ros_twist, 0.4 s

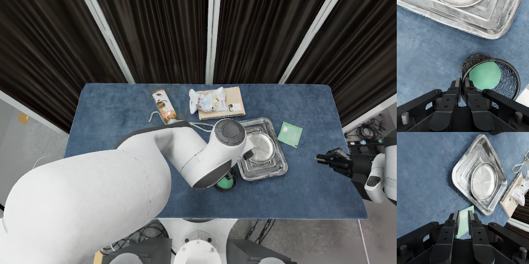R 383 -415 147, 37 48 -79, 46 65 61, 14. L 363 -70 98, -1 0 -100, -85 -53 1, 5. Camera 187 -10 854, 38 2 -92, 2 -100 -2

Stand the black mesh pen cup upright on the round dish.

right_twist: {linear: {x: -0.008, y: -0.029, z: 0.022}, angular: {x: 0.00, y: -0.01, z: 0.00}}
right_gripper: {position: 0.014}
left_twist: {linear: {x: -0.001, y: 0.001, z: 0.038}, angular: {x: 0.00, y: 0.00, z: 0.00}}
left_gripper: {position: 0.000}
